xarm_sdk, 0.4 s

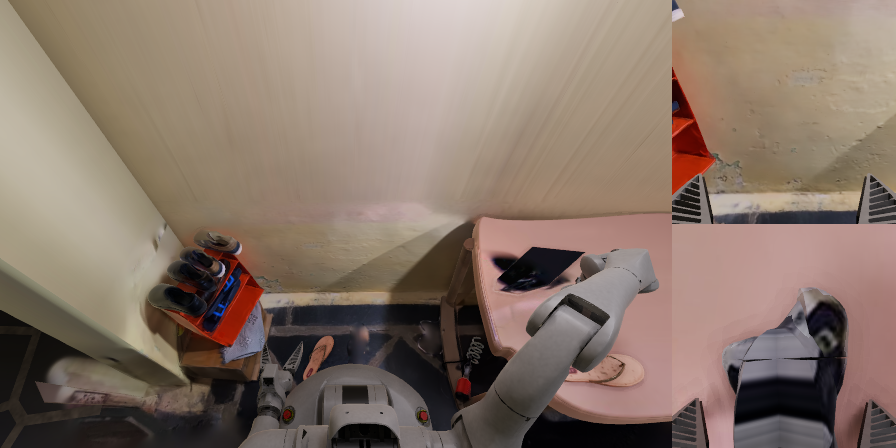R 353 -653 722, 3 -24 -97, -99 -11 -1, 119. L 338 255 548, 93 -1 -36, 0 -100 1, 118. Camera -60 32 1655, 66 3 -75, 2 -100 -3
right.set_servo_cartesian([353.0, -653.2, 722.4, -179.6, -13.9, -83.8])
right.set_gripper_position(841)
left.set_servo_cartesian([337.6, 255.2, 548.4, 177.6, -69.0, 2.1])
left.set_gripper_position(838)

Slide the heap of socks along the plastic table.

right.set_servo_cartesian([352.5, -653.1, 732.6, -179.2, -13.7, -83.4])
right.set_gripper_position(850)
